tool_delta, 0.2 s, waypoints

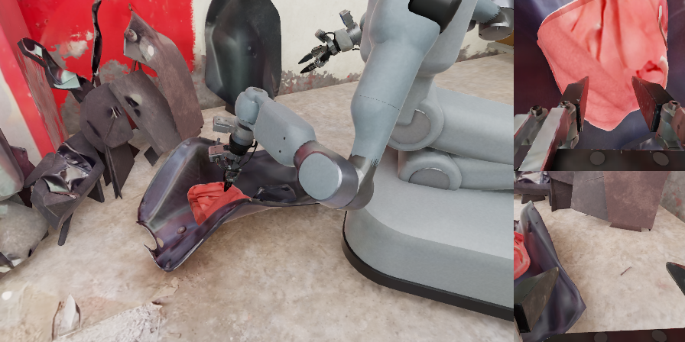R 160 451 1249, -83 56 3, 4 1 100, 101. L -100 676 833, -31 95 8, -12 -12 99, 42. Camera 849, 0 60 80, 100 0 0

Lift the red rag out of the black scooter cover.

L500500523500500500499
